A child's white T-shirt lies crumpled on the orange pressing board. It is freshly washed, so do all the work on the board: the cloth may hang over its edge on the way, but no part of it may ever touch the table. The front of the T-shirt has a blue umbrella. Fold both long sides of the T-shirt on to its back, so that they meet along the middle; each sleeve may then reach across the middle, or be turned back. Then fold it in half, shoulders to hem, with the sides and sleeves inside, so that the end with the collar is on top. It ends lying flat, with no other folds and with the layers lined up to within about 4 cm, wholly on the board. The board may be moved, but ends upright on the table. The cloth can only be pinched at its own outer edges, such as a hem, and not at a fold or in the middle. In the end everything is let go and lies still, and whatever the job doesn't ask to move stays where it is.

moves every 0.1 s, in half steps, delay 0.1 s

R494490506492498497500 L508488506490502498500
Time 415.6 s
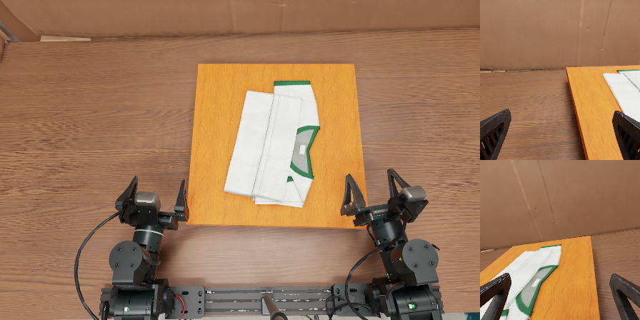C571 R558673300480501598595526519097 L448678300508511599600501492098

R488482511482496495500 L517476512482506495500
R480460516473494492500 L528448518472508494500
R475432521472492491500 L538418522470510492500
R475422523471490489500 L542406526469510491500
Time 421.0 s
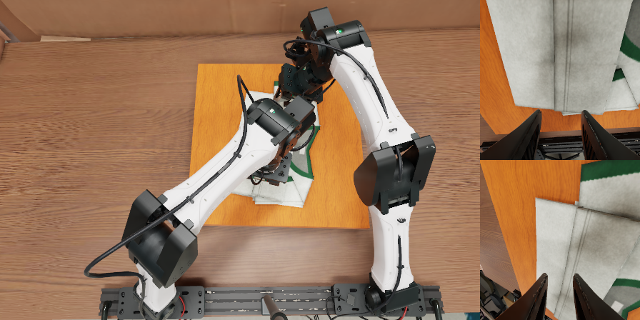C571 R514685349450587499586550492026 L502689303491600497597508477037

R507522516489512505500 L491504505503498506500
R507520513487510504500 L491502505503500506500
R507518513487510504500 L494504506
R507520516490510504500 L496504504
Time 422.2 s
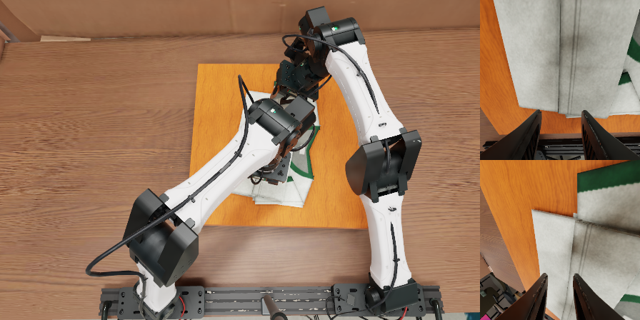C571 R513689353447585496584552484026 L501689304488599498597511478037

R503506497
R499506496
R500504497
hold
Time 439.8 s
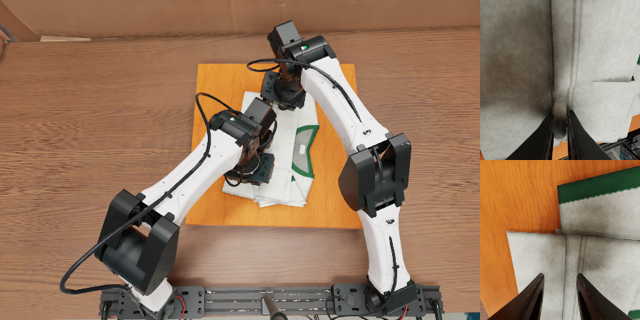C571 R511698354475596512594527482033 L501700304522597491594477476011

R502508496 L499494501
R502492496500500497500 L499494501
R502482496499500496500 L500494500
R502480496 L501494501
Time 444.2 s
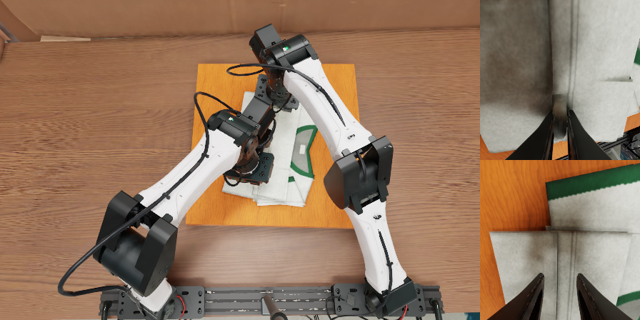C571 R512696352494599514598508481033 L501699304522597491594476476011

R503530497
R504530496
R504524496
R502516496
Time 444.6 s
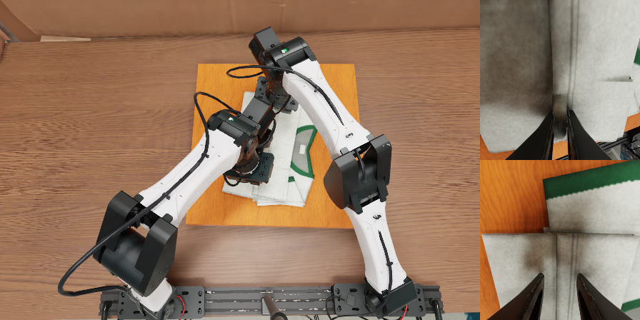C571 R512698352495599514598508481033 L501699304522597491594476476011

R503512497
R504512496
R503512497497502500467
R502512496497502500467
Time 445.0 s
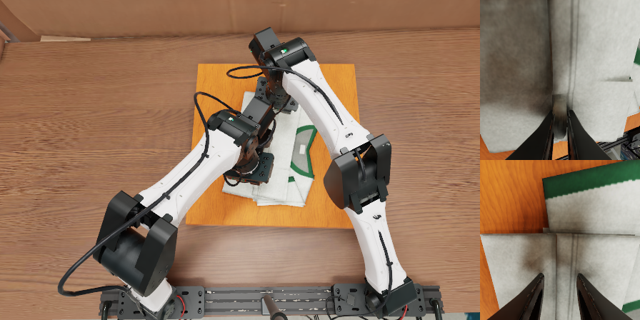C571 R512699353495599514598508481023 L501699304522597491594476476011

R502510496497502500489
R502508496497502500489
R502508493497502500489
R502506493
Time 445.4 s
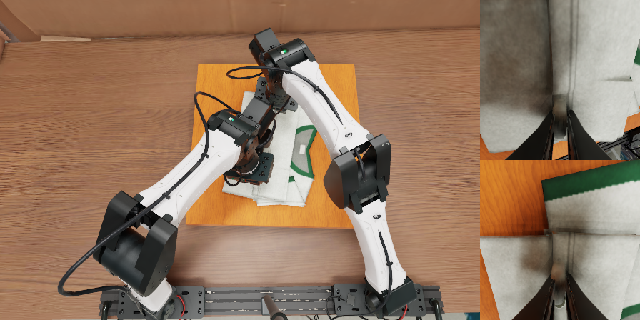C571 R512699353495599514598508480012 L501699304522597491594476476011

R502506493
R502506493
R503506494
R502506496
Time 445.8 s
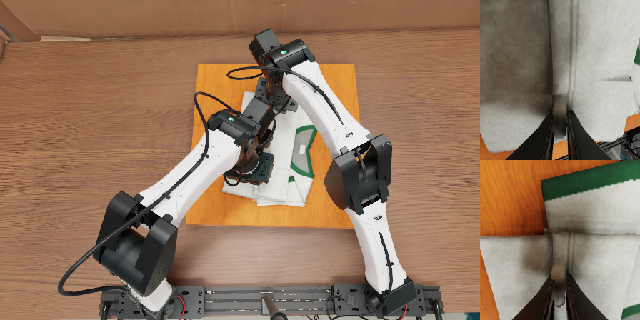C571 R512699353495599514598508480012 L501699304522597491594476476011

R502506496
R502506496
R502506496
R502506496
R500506497
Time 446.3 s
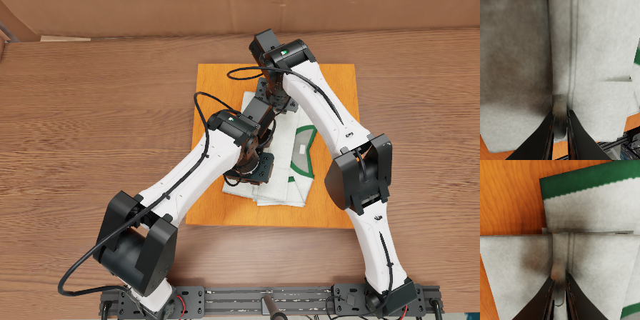C571 R512700352495599514598508480012 L501699304522597491594476476011

R500506497
R500506497
R500506497
R500506497
R504490496498506504490 L494484503507506504490
R510474493501512510490 L490470504514510509490
R516448493505522520490 L483448511525520515490
R524422494509530527490 L478432515535528519490
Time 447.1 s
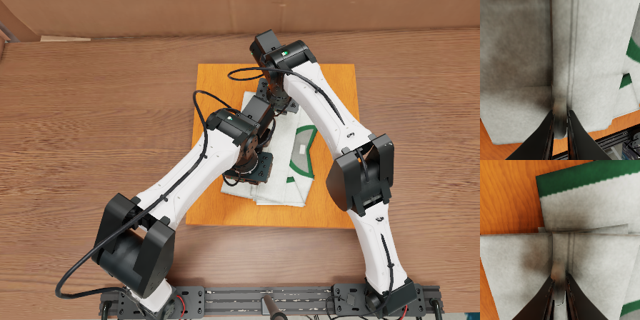C571 R513699352494599514597509477012 L499696304520598493595479475011

R527396496512534533490 L478424518539534524490
R524372505520536536490 L477424519542536526490
R520356509526536539490 L474426522542536529490
R520352506524534540490 L470426520539536532490
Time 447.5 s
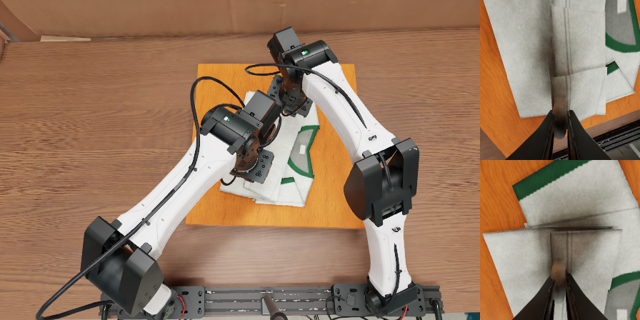C571 R518692349486598516590519461012 L497684305511599507591493460011

R520358503523532539490 L470424523540536534490
R521364502523532539490 L470422526540536534490
R517368503525532535490 L468422530540536534490
R517368503526532533490 L468422536539536535490
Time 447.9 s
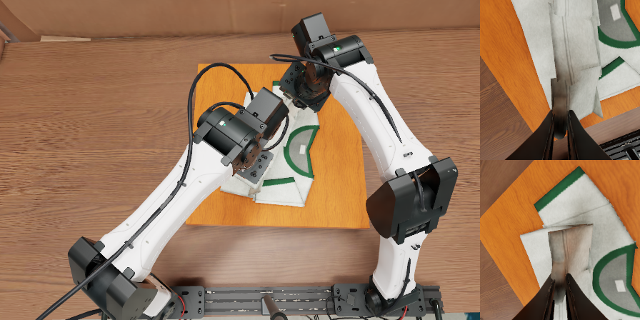C571 R521678349475593526578536448012 L493671308501597524583513446011

R514370506530532529490 L469426543539538535490
R514374506532534525490 L472428549539540535490
R514376506533536521490 L473428550536540538490
R517376506535536519490 L473424553536538538490
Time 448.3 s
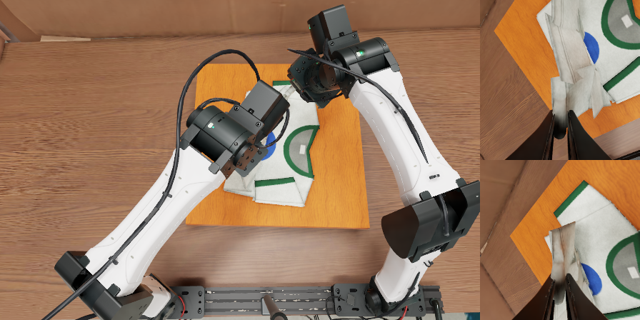C571 R522665349469586540564550441012 L489660313494591542570534437011

R520376506535538519490 L472422557536536540490
R521374505538538519490 L469424557534534542490
R521372505538540522490 L466422560534530545490
R520370500538538522490 L463422560533526549490
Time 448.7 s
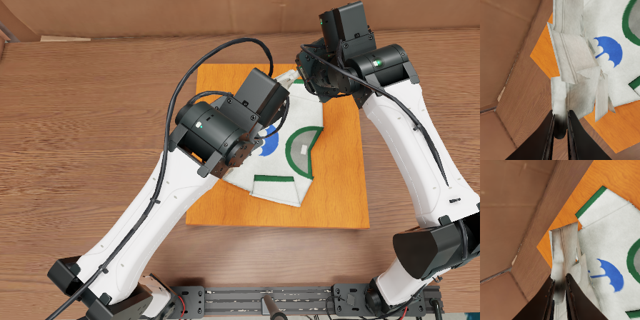C571 R525653351470577556547563438012 L486648321490581558552554434011

R518366505540538525490 L466416568533524549490
R520362509542536526490 L468416577533522546490
R522362520543532522490 L475422590533522540490
R522362529543528519490 L482436597530520538490
